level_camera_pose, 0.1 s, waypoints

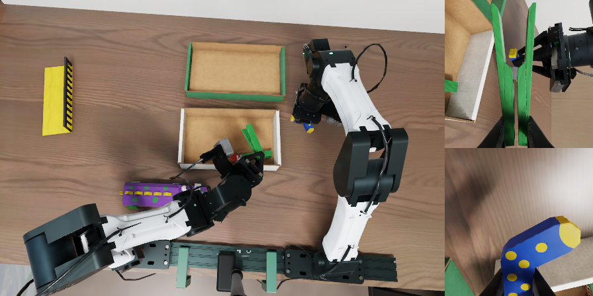R 223 837 362, -8 99 -8, -24 -9 -97, 18. L 96 764 227, 57 37 73, 42 -90 12, 15. Camera 925, 1 95 31, 100 -1 0
R556709341492599492476491403018 L524691307557537573542410512015

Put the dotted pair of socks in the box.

R541698343485599498483496402000 L536695302558527577531405509000
